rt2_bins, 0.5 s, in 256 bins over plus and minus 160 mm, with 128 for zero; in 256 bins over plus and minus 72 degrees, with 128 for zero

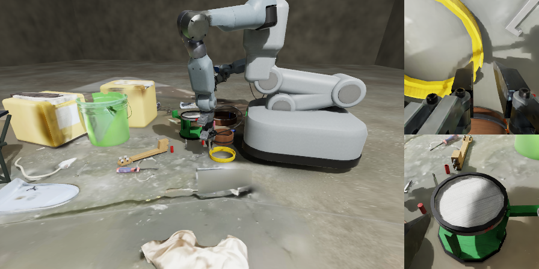R 358 -180 272, 44 75 -50, 86 -51 0, 101. L 231 214 58, -4 -26 -97, 99 -17 0, 19. Camera 43 1275 603, 20 -89 -40, -98 -22 0

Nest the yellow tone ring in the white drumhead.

0 128 128 128 128 128 128 0 127 121 102 128 128 128 255
